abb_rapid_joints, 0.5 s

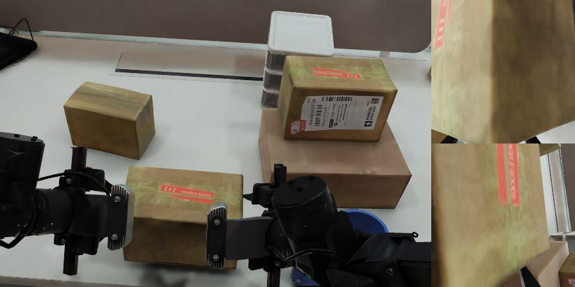R joints 52 79 35 12 18 -63, 284 -36 107, 74 43 -51, 57 -1 82, 45. L joints -15 64 29 -4 24 80, 284 157 99, 56 -57 -60, -73 1 -69, 45. Camera -117 10 623, 73 1 -69, 5 -100 3
T_ROB_R: MoveAbsJ [51.8,79.0,35.4,12.3,18.0,-63.5], vmax, fine, tool0;
T_ROB_R: g_MoveTo 45.2;
T_ROB_L: MoveAbsJ [-14.7,63.9,28.9,-4.3,23.9,79.7], vmax, fine, tool0;
T_ROB_L: g_MoveTo 45.3;

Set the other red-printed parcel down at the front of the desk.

T_ROB_R: MoveAbsJ [51.2,82.5,33.8,18.5,14.5,-64.2], vmax, fine, tool0;
T_ROB_R: g_MoveTo 45.1;
T_ROB_L: MoveAbsJ [-14.9,67.9,26.9,2.9,26.7,79.8], vmax, fine, tool0;
T_ROB_L: g_MoveTo 45.2;
